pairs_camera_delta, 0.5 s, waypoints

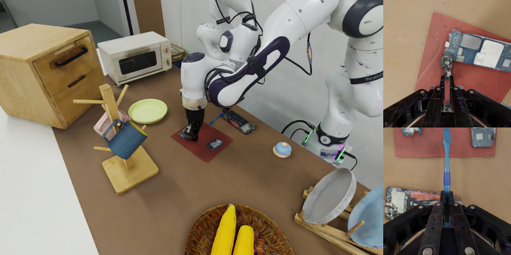R 154 -81 956, -20 87 46, -72 -45 54, 9. L 14 43 878, 2 76 65, 44 -59 68, 10. Camera 638, 0 -75 -67

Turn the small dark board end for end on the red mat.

R: position x=+3 y=+1 z=-3 rotation rx=+1.5 ry=-1.3 rz=-0.8 grip=-9 | L: position x=+6 y=-12 z=-1 rotation rx=-0.1 ry=-50.2 rz=-43.1 grip=-10
